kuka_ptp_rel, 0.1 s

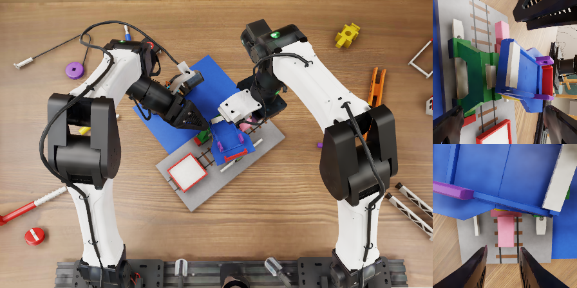R joints 23 124 105 -75 -14 -103, 353 -55 99, -16 19 -97, 81 58 -2, 29. L joints -7 129 95 -77 54 48, 341 69 102, -30 -79 -54, -53 -33 78, 68. Camera 29 21 890, 31 1 -95, -1 -100 -1

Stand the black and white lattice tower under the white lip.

R: PTP_REL {A1 -1.21, A2 -0.70, A3 -1.28, A4 0.36, A5 1.03, A6 1.18}
R: GRIP(32.1)
L: GRIP(67.6)
